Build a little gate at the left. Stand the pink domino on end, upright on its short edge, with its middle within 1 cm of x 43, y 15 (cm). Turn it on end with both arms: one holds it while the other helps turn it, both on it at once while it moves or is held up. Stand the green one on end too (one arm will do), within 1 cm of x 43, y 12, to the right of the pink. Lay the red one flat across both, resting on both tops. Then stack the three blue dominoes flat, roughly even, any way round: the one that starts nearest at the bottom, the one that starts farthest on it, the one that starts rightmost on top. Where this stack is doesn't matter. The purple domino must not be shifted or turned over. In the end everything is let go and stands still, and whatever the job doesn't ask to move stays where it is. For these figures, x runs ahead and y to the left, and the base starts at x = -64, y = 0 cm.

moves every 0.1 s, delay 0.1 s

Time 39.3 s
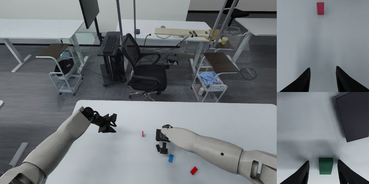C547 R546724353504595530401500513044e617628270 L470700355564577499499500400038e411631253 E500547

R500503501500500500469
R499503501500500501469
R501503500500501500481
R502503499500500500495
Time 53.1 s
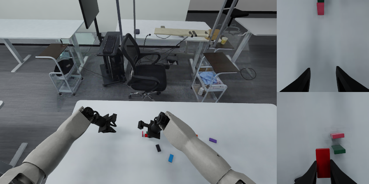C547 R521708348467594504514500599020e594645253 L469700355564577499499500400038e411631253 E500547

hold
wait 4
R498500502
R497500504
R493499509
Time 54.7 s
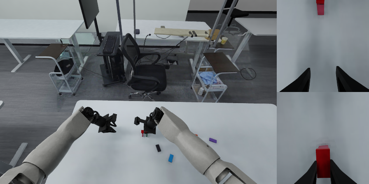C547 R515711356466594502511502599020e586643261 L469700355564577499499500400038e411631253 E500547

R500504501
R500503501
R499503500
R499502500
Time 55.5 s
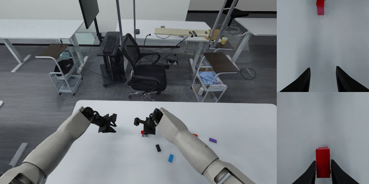C547 R515712356466594502511502599028e585643261 L469700355564577499499500400038e411631253 E500547

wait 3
R501498499
R501495499
R502489500
R503483500
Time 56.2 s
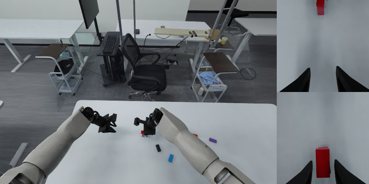C547 R515711356466594502510502599034e586643261 L469700355564577499499500400038e411631253 E500547

R511484500501498500500
R518488499500497499500
R540498497500493496511
R557505496501488495511
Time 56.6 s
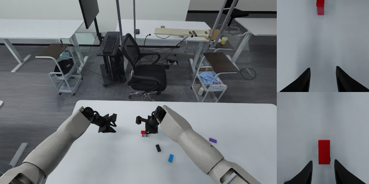C547 R519707355466594501507502600036e591642261 L469700355564577499499500400038e411631253 E500547

R572511496501486494507
R578515495501486493500
R575515496501486493500
R572514496502486493500
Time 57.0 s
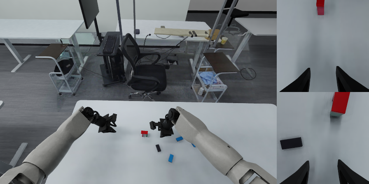C547 R543711352473596496486500599044e606639259 L469700355564577499499500400038e411631253 E500547

R563515495502488494500
R555514495501490495500
R541511497501492496500
R531510497501494497500
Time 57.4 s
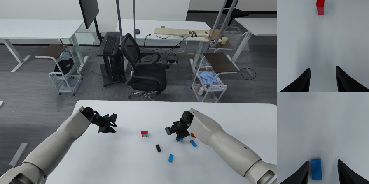C547 R567716351481598494470500595044e618635258 L469700355564577499499500400038e411631253 E500547

R517506499501497499500
R510504499500498499500
R504502500
R502501500
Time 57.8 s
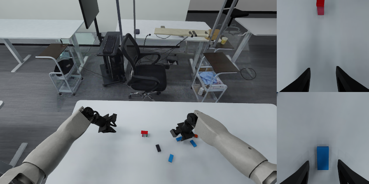C547 R573719350483598494465500594044e621634257 L469700355564577499499500400038e411631253 E500547

hold
hold
hold
hold
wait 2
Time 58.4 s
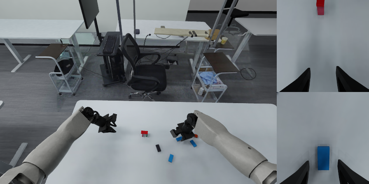C547 R573719350483598494465500594044e621634257 L469700355564577499499500400038e411631253 E500547

hold
R500505500
R500510500
R500513500
R498513499
R498509499
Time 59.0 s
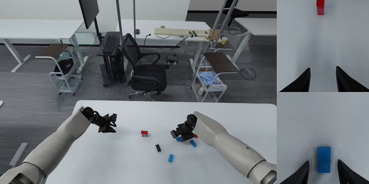C547 R574723350483598494465500594044e620634257 L469700355564577499499500400038e411631253 E500547

R498505500
R498503500
R499504500
R498504500501500500469
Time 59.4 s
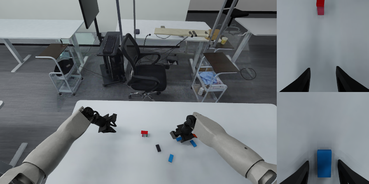C547 R574724350483598493465501594045e619634258 L469700355564577499499500400038e411631253 E500547

R499504500501500500469
R497503503502500501480
R496503507504500501495
R497503506504501501494
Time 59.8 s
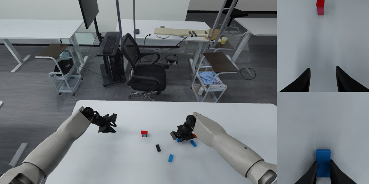C547 R575724348484598490464503593020e619634258 L469700355564577499499500400038e411631253 E500547

R497504506503501501494
R497499505503500501504
R497494505504500501500
R495485493503492501500
R494477478501484500500
R497482462500473500500
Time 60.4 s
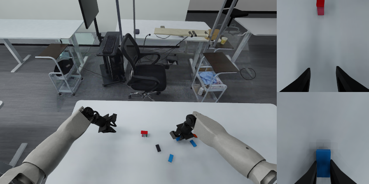C547 R572718348483598493454499589020e623633256 L469700355564577499499500400038e411631253 E500547

R498492451499466499500
R499500448498467498500
R496501453499470499500
R496501467500478500500
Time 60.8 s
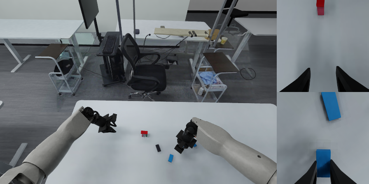C547 R571716329490598485419501559020e632630251 L469700355564577499499500400038e411631253 E500547

R495500476500484501500
R493502486500492500500
R491502492500497500500
R489503495
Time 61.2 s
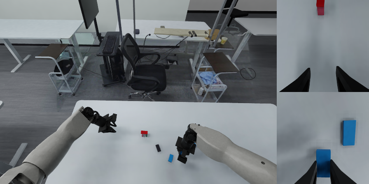C547 R569716323493599484411501546020e634629249 L469700355564577499499500400038e411631253 E500547

R487504496
R488504496
R490504496
R495502497
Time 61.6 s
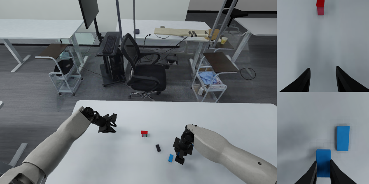C547 R565717323492598485411500546020e632630249 L469700355564577499499500400038e411631253 E500547

R497502497
R498502497
R498502497
R498501497
R498501497
R499501498
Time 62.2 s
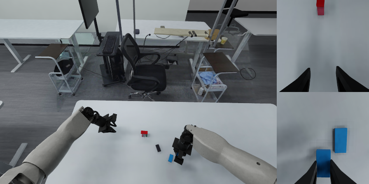C547 R564717322492598485411500546020e632630249 L469700355564577499499500400038e411631253 E500547

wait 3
R498500499
R495500499
R489500497500498500500
R484500496
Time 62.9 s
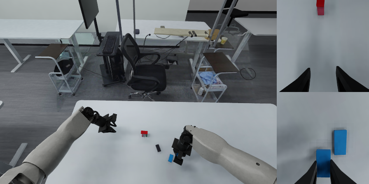C547 R563718322492598484411500546020e631631249 L469700355564577499499500400038e411631253 E500547

R481500495500498500500
R481498497500498500500
R485501498
R488503499
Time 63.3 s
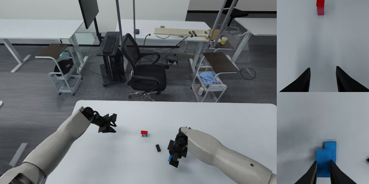C547 R557718319493598483410501544020e628633250 L469700355564577499499500400038e411631253 E500547

R493505500500499500500
R496506500
R500506501
R501503502
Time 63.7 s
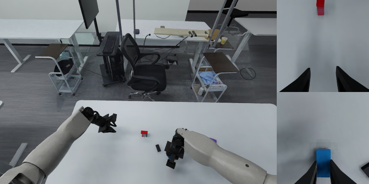C547 R554720318493598483410501543020e626634250 L469700355564577499499500400038e411631253 E500547

R500502502
R500503502
R500502501
R500501501
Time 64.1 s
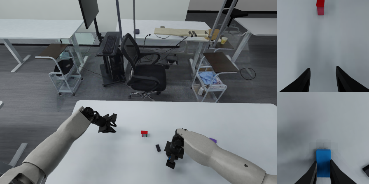C547 R554722319493598483410501543020e626634250 L469700355564577499499500400038e411631253 E500547

R501500502501500500516
R501500502501500500516
R501499501500500500511
hold
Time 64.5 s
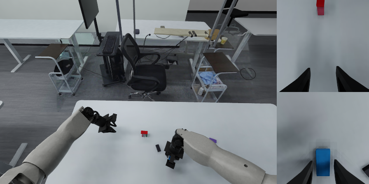C547 R554722319493598484410501543033e625634250 L469700355564577499499500400038e411631253 E500547

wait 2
R500497501
R500494501
R501489501
R501484501
R507485504500502500500
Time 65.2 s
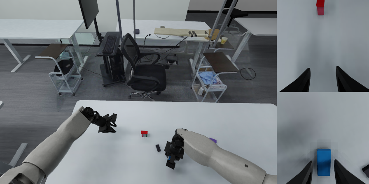C547 R554719318494598483409502542033e626634250 L469700355564577499499500400038e411631253 E500547

R513487509499505501500
R533492520498515502535
R549497528496523502535
R563504532495527502522
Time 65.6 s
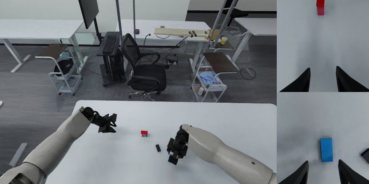C547 R561715325486597482418499557064e630631250 L469700355564577499499500400038e411631253 E500547

R567508530495528503500
R559509527496526504500
R552509523496523504500
R540508517497518503500
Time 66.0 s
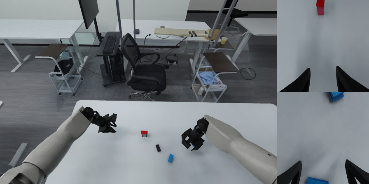C547 R586716338474595484444499583067e634629250 L469700355564577499499500400038e411631253 E500547

R530507514498514503500
R518505508498509502500
R510502506499506502500
R503501503
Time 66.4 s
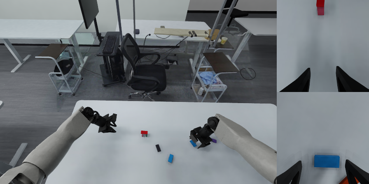C547 R595719341470594484456501590067e634628251 L469700355564577499499500400038e411631253 E500547

R501500502
hold
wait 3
R497505501
R496509502
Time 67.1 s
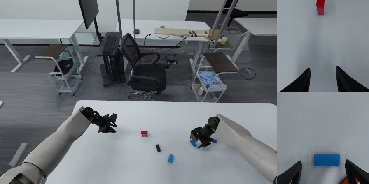C547 R595720341469594485458500591067e633628251 L469700355564577499499500400038e411631253 E500547

R495510502
R495509502
R497506503
R499504502
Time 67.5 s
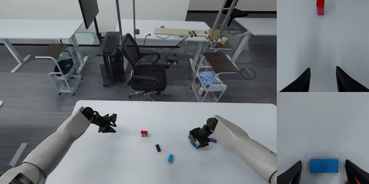C547 R593723342468594486459500591067e631630252 L469700355564577499499500400038e411631253 E500547

R500503501
R501503500
R501503500
R501504501
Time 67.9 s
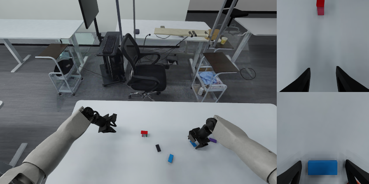C547 R593723342467593485459500591068e630630252 L469700355564577499499500400038e411631253 E500547

R501504501501500499469
R501504500501501499469
R499502504503501500481
R498501506503501500495
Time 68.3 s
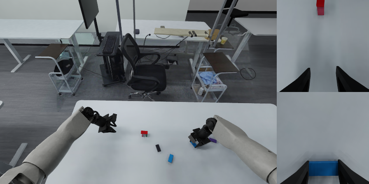C547 R594724341469593483457503590043e630630253 L469700355564577499499500400038e411631253 E500547

R498501506503501500494
R498501506503501500494
R497496505503501500504
R497491505503502501500
R489482495502509500500
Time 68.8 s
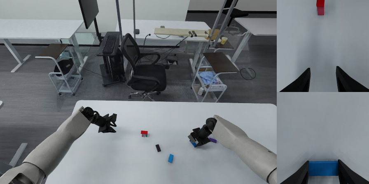C547 R593723342469594485458501591043e631630252 L469700355564577499499500400038e411631253 E500547

R483474484500516499500
R475479473499522500500
R481493474499517500500
R476500471499519500500
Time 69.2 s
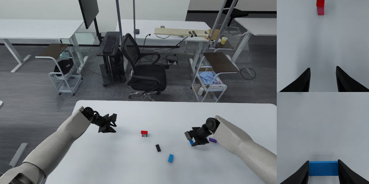C547 R586714339467594495482499598043e636630243 L469700355564577499499500400038e411631253 E500547

R479500477499516500500
R471500472499519501500
R480501480499515501500
R475500479500518501500
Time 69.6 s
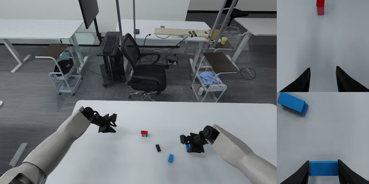C547 R578714331467594504509499600043e636633232 L469700355564577499499500400038e411631253 E500547

R479501482499514500500
R475502478499515501500
R474502478499517501500
R476503482500513501500
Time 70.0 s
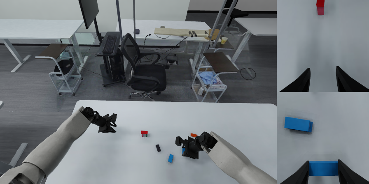C547 R571713326469594512532499595043e633637224 L469700355564577499499500400038e411631253 E500547

R476505483499506502500
R483504492499503501500
R488503497
R490502500
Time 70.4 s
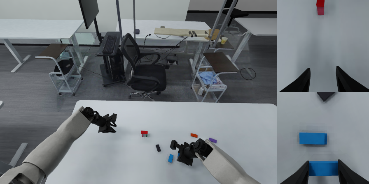C547 R563716319469594513541501591043e627642217 L469700355564577499499500400038e411631253 E500547

R491501501
R494500501
R496499502e491505498
R498500501e493504497
